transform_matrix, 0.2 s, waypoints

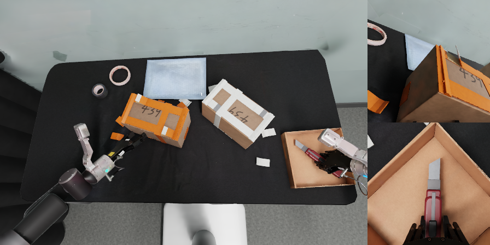R 395 -428 31, 25 27 -93, 76 -65 1, 28. L 474 246 67, 76 -48 -43, -18 -79 58, 69. Camera 288 -4 863, 28 9 -96, 2 -100 -8
right matrix: 0.601 0.761 0.245 0.395 0.710 -0.649 0.274 -0.428 0.367 0.010 -0.930 0.031; gripper: 0.028
left matrix: 0.620 -0.181 0.764 0.474 0.365 -0.795 -0.484 0.246 0.695 0.579 -0.427 0.067; gripper: 0.069

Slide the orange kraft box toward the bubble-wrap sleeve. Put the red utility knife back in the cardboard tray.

right matrix: 0.601 0.761 0.244 0.394 0.707 -0.649 0.282 -0.427 0.373 0.003 -0.928 0.021; gripper: 0.000
left matrix: 0.619 -0.183 0.764 0.474 0.363 -0.795 -0.485 0.247 0.696 0.578 -0.426 0.068; gripper: 0.070
